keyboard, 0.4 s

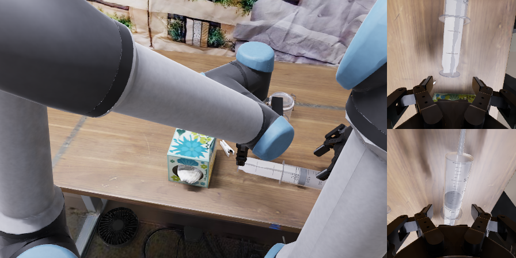R 319 630 507, -49 87 9, -19 0 -98, 70. L 124 627 550, 0 100 0, -19 0 -98, 70. Camera 713, 0 70 71, 100 1 0

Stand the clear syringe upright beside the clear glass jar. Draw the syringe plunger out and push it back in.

R> d2 s3 e2 L> w4 e2
